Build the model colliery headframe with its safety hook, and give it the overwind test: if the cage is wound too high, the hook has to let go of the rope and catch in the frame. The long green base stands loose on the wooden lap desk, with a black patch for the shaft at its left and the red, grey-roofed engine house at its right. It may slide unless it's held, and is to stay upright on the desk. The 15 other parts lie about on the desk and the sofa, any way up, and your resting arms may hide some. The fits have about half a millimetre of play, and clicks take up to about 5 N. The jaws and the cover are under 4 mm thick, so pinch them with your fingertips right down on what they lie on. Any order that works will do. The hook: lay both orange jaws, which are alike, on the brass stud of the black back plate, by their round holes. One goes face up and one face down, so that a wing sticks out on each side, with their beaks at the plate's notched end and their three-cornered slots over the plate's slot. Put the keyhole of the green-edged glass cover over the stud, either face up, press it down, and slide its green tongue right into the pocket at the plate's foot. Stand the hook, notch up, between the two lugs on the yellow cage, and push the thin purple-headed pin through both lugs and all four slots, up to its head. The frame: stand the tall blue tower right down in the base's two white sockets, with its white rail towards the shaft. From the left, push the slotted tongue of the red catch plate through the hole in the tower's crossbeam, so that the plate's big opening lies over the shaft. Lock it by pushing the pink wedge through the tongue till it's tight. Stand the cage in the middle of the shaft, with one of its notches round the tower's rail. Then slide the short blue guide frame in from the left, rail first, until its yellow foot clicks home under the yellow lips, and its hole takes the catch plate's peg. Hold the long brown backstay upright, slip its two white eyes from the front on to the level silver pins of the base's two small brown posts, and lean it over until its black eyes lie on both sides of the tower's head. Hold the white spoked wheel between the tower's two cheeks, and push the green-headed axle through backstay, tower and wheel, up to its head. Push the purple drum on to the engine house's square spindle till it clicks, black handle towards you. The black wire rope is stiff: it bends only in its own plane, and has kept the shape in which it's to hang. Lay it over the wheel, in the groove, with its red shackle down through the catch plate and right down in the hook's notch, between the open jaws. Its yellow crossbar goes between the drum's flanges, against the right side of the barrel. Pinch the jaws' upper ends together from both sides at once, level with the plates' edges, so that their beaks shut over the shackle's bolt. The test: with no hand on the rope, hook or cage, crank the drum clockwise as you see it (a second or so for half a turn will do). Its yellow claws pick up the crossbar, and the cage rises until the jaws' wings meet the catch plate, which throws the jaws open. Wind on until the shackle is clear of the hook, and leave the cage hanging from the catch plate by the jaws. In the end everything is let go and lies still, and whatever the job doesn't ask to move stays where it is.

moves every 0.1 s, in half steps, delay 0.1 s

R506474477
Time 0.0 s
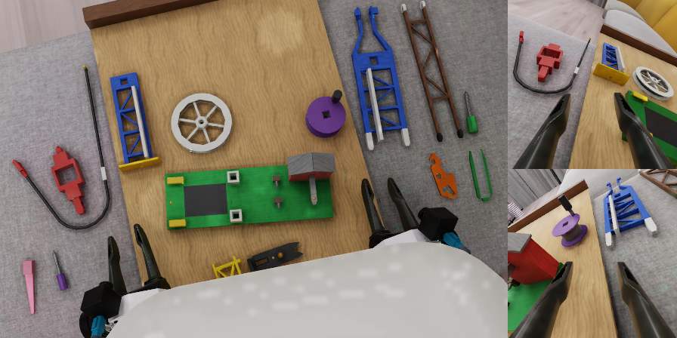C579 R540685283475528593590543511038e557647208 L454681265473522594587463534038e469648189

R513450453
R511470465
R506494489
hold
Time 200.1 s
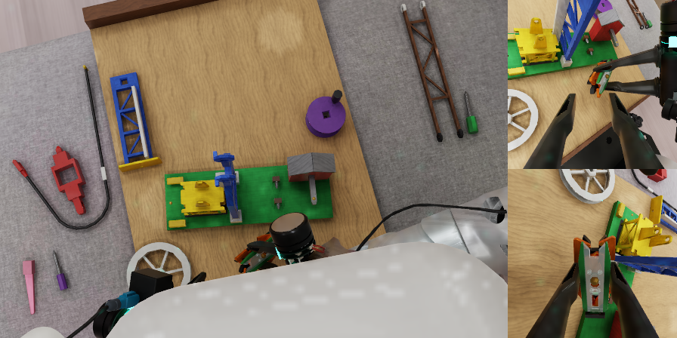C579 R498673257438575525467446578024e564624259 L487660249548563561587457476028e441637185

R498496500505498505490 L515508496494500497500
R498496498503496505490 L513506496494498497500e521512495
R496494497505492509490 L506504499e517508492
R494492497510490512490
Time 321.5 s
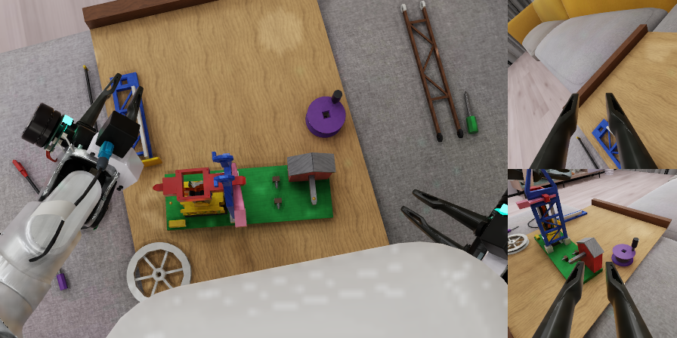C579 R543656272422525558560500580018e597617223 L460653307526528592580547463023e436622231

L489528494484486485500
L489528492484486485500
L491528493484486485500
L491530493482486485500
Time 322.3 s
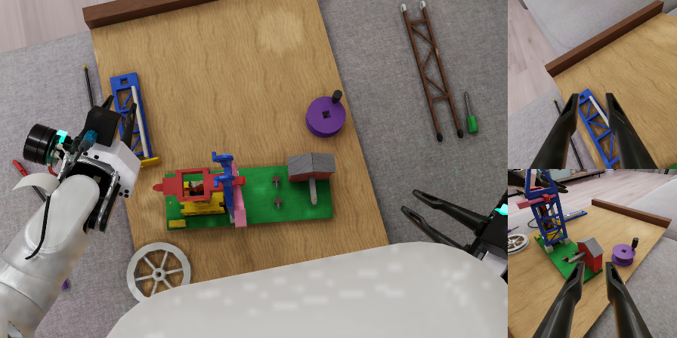C579 R543656272422525558560500580018e597617223 L456664304516546588594520473023e438625230

L497518493491492493500
L494524489486488488500
L494528487484486485500
L497518491491492491500
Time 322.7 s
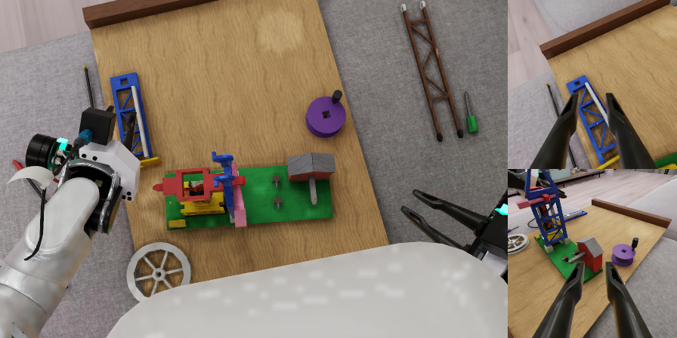C579 R543656272422525558560500580018e597617223 L455668303513552584597510479023e438627229

L499518492491492491500
L500520490488490488500
L500522488486488488500
L500518490489490490500
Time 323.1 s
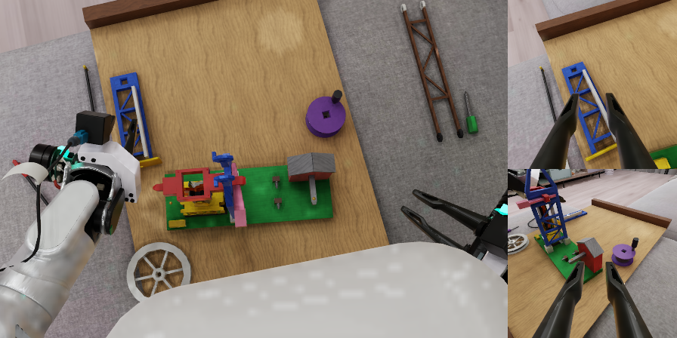C579 R543656272422525558560500580018e597617223 L455672301512557581599501485023e439628228

L501518492489492490500
L503516492489492490500
L505514491491492491500
L503514490493492491500
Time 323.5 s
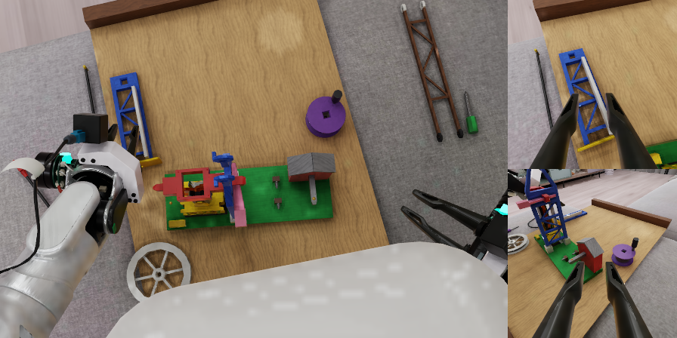C579 R543656272422525558560500580018e597617223 L455675299511562578599493491023e439629228

L503514492493494491500
L503512494493494493500
L505510495495496495500
L503508494497496495500
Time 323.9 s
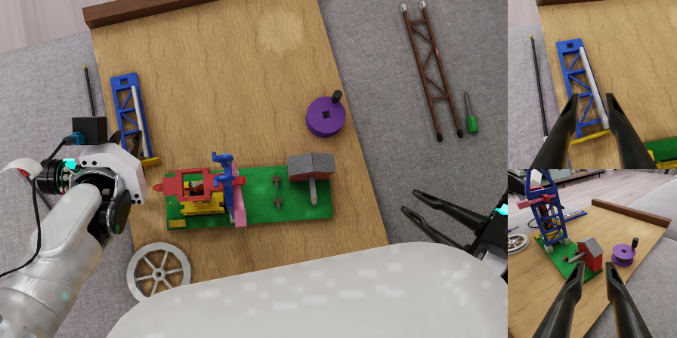C579 R543656272422525558560500580018e597617223 L456677298512565575599487496023e440630228

L503508494496496497500
L505508495496498497500
L505508495497498495500
L503506496
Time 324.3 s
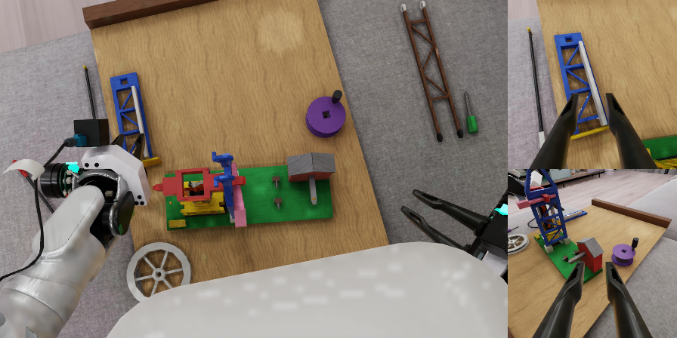C579 R543656272422525558560500580018e597617223 L456679297512566574599484498023e440631227

L503506496496498497500
L505506497
L503506496
L503506496498498498500
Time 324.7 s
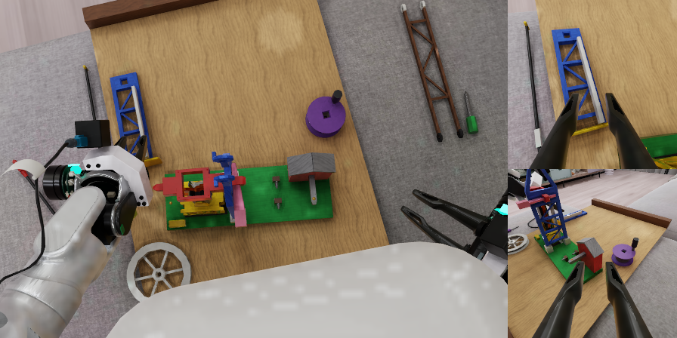C579 R543656272422525558560500580018e597617223 L457679297512567573599483499023e441631227

L503506496496496497500
L503506496
L503506496498498498500
L503506496498498498500
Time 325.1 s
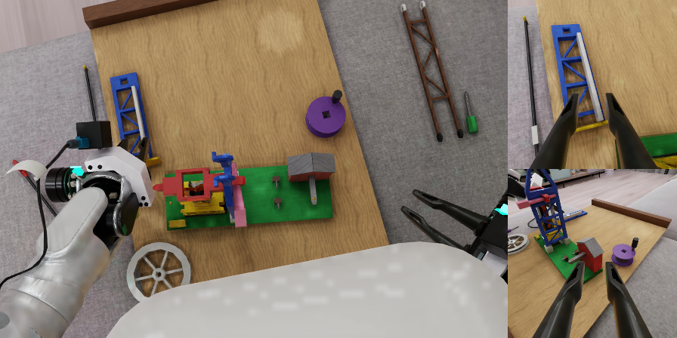C579 R543656272422525558560500580018e597617223 L457680296512568573598482501023e441631227

L503506496496498497500
L503506496
L500504498
hold
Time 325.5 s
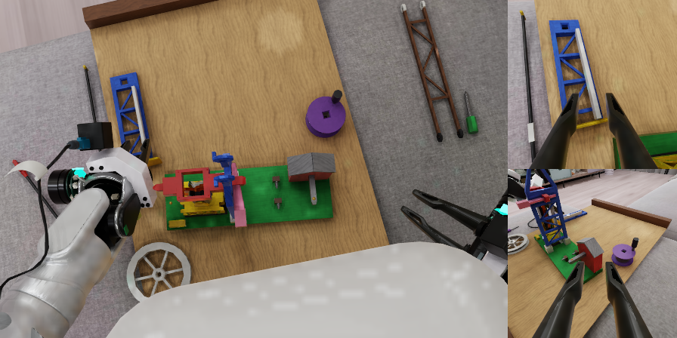C579 R543656272422525558560500580018e597617223 L458681296512568572598480502023e441632227

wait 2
L500504500
L502504500
L504504503
L502504502498500498500
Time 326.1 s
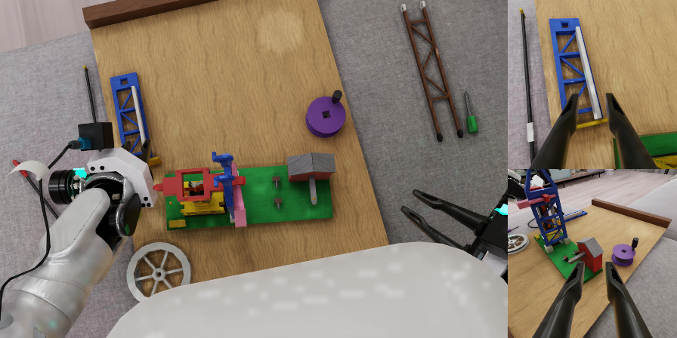C579 R543656272422525558560500580018e597617223 L458682296512569572598480503023e442632227

L502504502
L501504504
L501504506
L501502504
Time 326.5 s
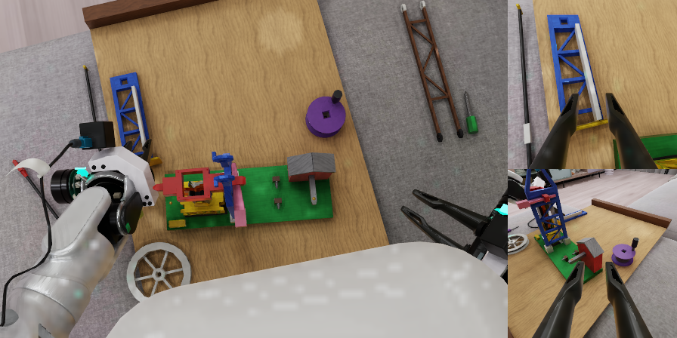C579 R543656272422525558560500580018e597617223 L458683296513569571598479503023e443632228

L501502504
L501504504
L501504504
L501504504
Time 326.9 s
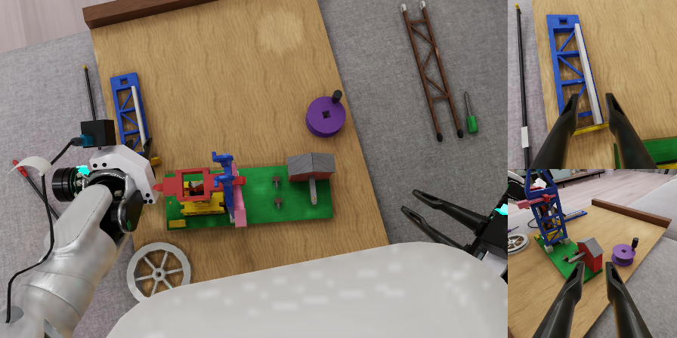C579 R543656272422525558560500580018e597617223 L458684297513569571598479503023e444633229

L501502504
L501502504
L501504504
L502504502
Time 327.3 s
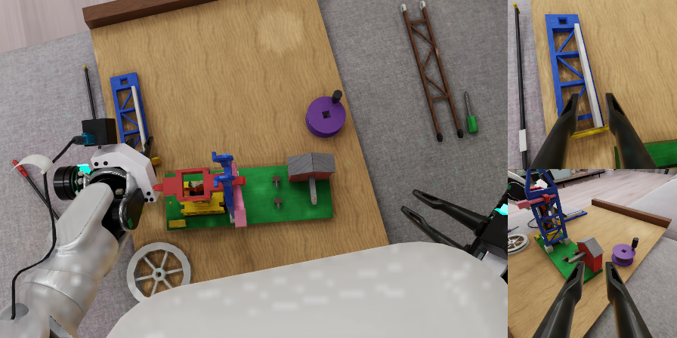C579 R543656272422525558560500580018e597617223 L458684298513569571598479503023e445633229

L502504502
L499504504
L501504504
L501502504
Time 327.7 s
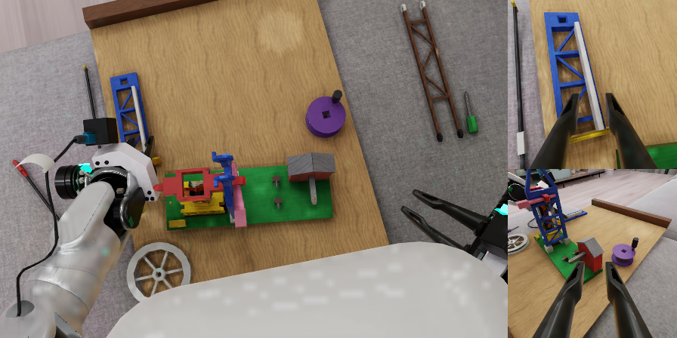C579 R543656272422525558560500580018e597617223 L458685298512569571598479503023e447633230

L501502504
L501502504
L502502502502500502477
L500500502502500502477
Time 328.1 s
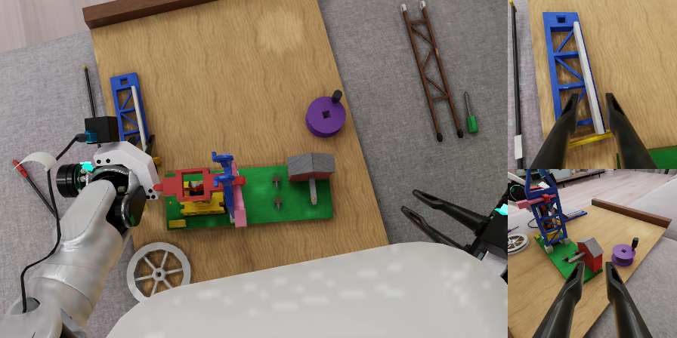C579 R543656272422525558560500580018e597617223 L459686299512569571598479503017e448633231

L500500500500500500489
L498502500498500500494
L498502500498500500494
L498502500500500500494
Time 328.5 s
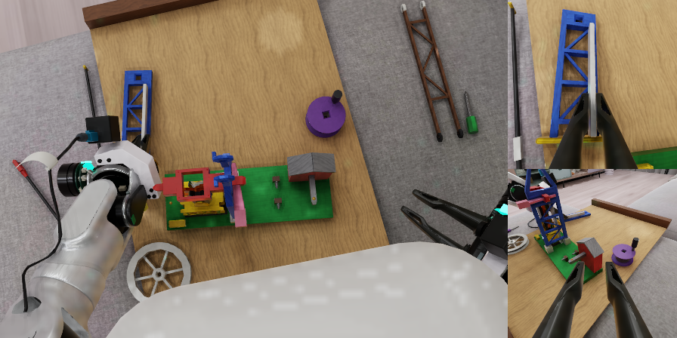C579 R543656272422525558560500580018e597617223 L459686299512569571598479503006e448633231

hold
hold
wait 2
R488488498501494496500 L500486498
R475476494501488494500 L500472498
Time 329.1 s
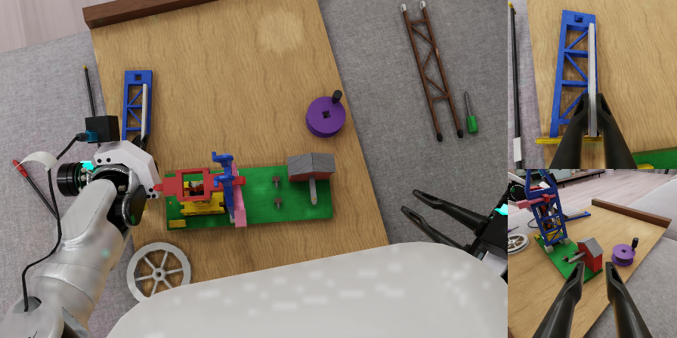C579 R542656271422526557559500581018e597616223 L459685299512569571598479503006e448633231

R473474494501488494500 L496474501502500500494
R479478495501490494500 L491484503504502503494
R480478497501490494500 L491488503506502503494
R478478497501490494500 L491488503
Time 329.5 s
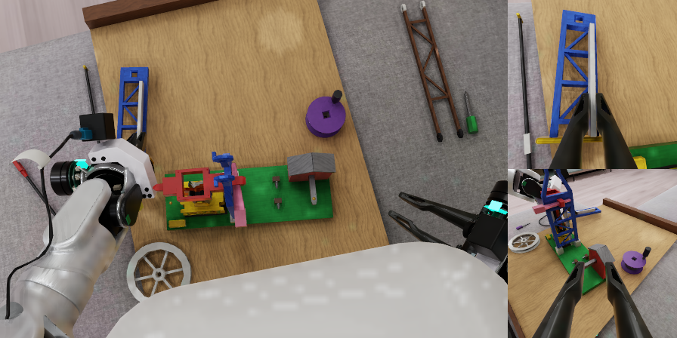C579 R537652270419530550552498585018e598614225 L458682299512568572598480502006e444632229

R479478495501490496500 L492488501504502501494
R479480495501490496500 L492488501504502501495
R484484498503492496500 L493490503504500503494
R484482498503492496500 L498488498508502503495
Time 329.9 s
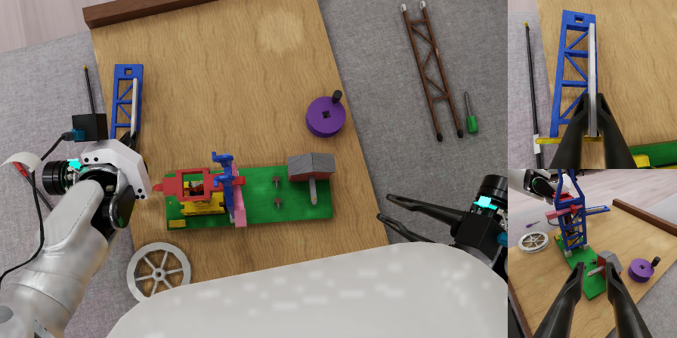C579 R533648269417533545546496589018e598612227 L456680299512567573598481501006e442631228

R481480495501490496500 L499484494512504504495
R477478494501490496500 L498488490511504506494
R479480495501490494500 L498488490511504506495
R479478495501490496500 L498488488509504505494
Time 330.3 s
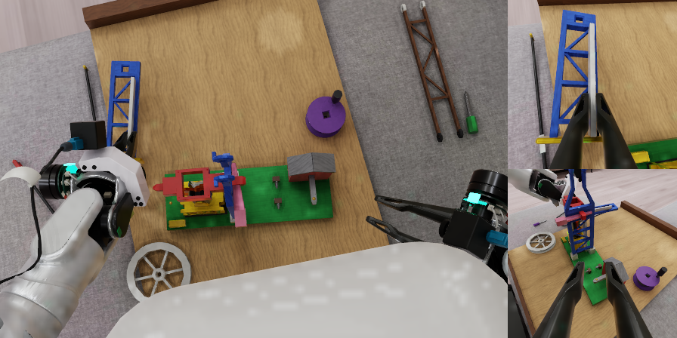C579 R529644268415536539540494591018e598611229 L456677297512562578599484498006e440631226

R479478495501490496500 L498488488509502505494
R482482497501492496500 L499490492508502503495
R482482497501492496500 L499490492508504503495
R481480495501490496500 L500488490512504504495
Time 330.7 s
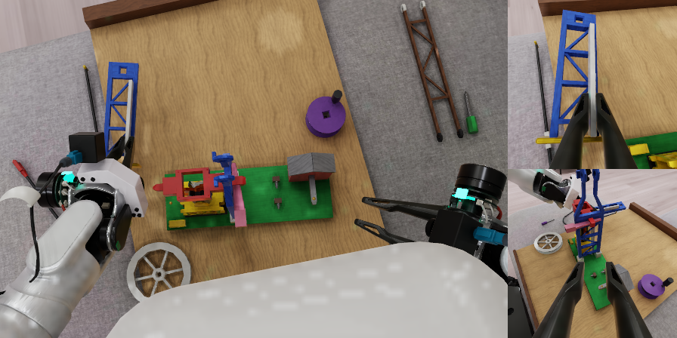C579 R525641266415539534534494594018e598612230 L456674295512557581599487495006e437630224

R479478495503490496500 L498488488511504506495
R477478494503490496500 L498488488509504505495
R477478494501490496500 L498488490511504506495
R477478494501490496500 L500488490511504506495
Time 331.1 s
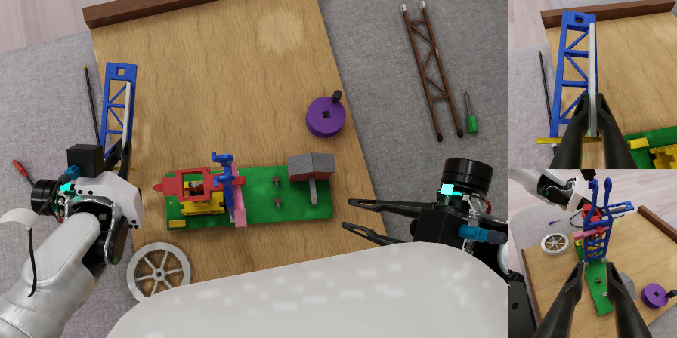C579 R521637265414542528528492596018e596614232 L455672293512551585599491491006e435630221

R482482495500492498500 L499492492508502503495
R483482493500492498500 L501490492508502503495
R481482493501490496500 L501488490510504503495
R479478493501488496500 L502488488511504506495
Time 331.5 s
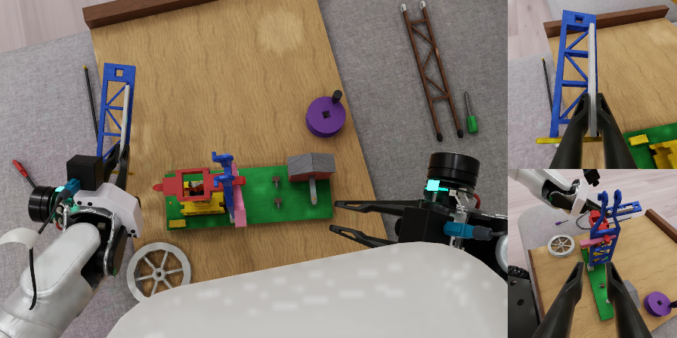C579 R517634264414545523522492597018e594616235 L455670291512546588599495489006e434629219

R477478494501490496500 L500488488511504506495
R477478494503490496500 L502488488510504503495
R477478494503490496500 L502488488510504503495
R482482495501492496500 L501490490508504503495
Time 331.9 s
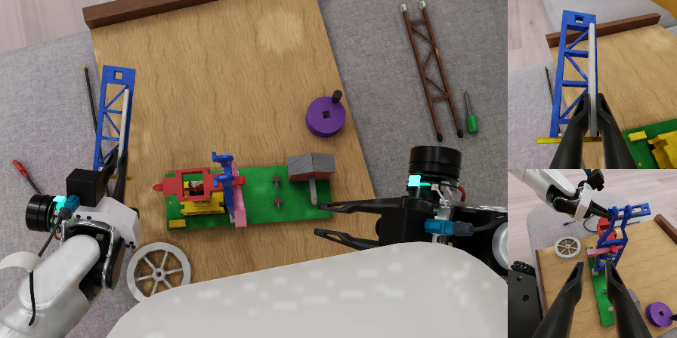C579 R513630263414548517514491599018e591619239 L455667289513539591599499486006e432629217

R482482495501492496500 L501490490509502505495
R481482493501490496500 L501488490511502506495
R479480493501490496500 L504490488510504503495
R479480495501490496500 L504488488509504505495
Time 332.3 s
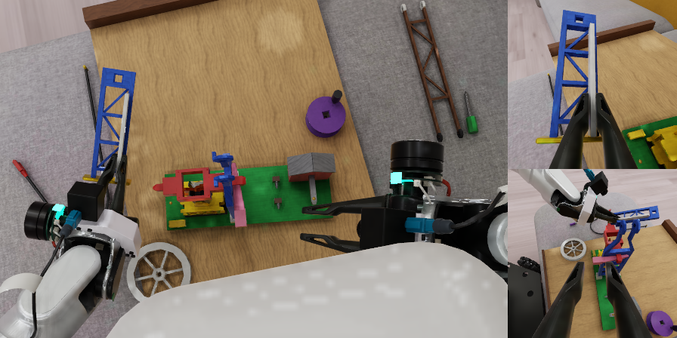C579 R509627262415552511507491599018e587621245 L456665287514533593599503484006e431628215

R479478495501490496500 L504488488511504506495
R479478495501490496500 L502488488512504504495
R482484497502492498500 L501492490508504503495
R482484497501494496500 L503490490507504505495
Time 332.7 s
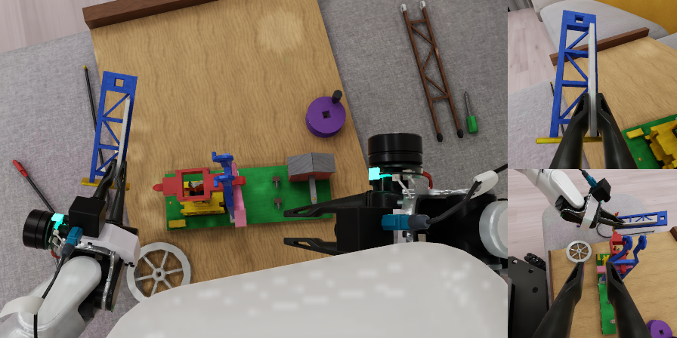C579 R505623261416554505500491600018e581621251 L456662285515527595598508482006e430628213

R481482495499492494500 L506486489511504506495
R479480493501490496500 L506486489512504504495
R479482495501490496500 L506488489512504504495
R477482494501490496500 L506488489511504506495
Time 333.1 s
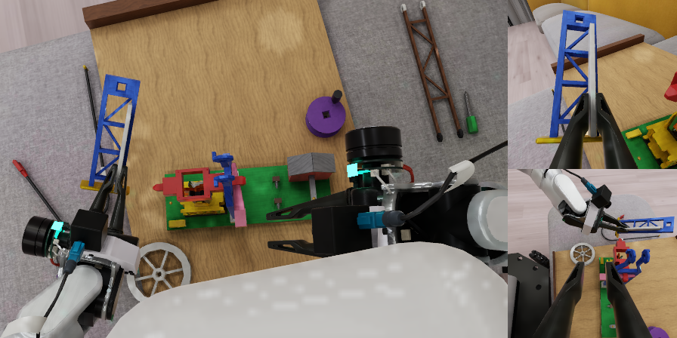C579 R501620259418557499494492599018e576620255 L457660283517520596597513480006e429627212

R477480494501490496500 L506488487511504506495
R486486496500494498500 L503492490506502503495
R486500498 L504490488508504503495
R480512499 L506484485513504506495
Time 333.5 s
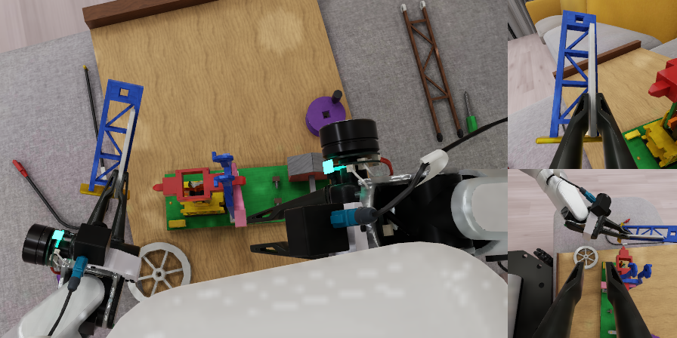C579 R497617258419559495488492599018e570619259 L458657280518515597596517479006e429627211

R474514498 L509484483515504508495
R474514496500498498500 L511482483515506506495
R482508497 L506488489512506504495e500506484
R492502501 L506486487513504506495e501506482
